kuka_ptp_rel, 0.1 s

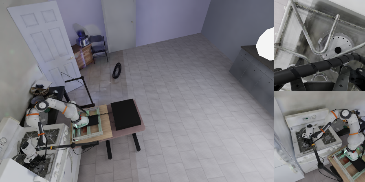R joints -8 49 65 -113 -50 135 -22, 361 520 38, -6 20 -98, 97 25 0, 70. Camera -526 1364 1767, -19 -69 -70, -96 26 0

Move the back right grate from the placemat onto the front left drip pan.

PTP_REL {A1 0.29, A2 0.17, A3 -0.16, A4 0.21, A5 -0.26, A6 0.10, A7 0.17}
GRIP(55.1)
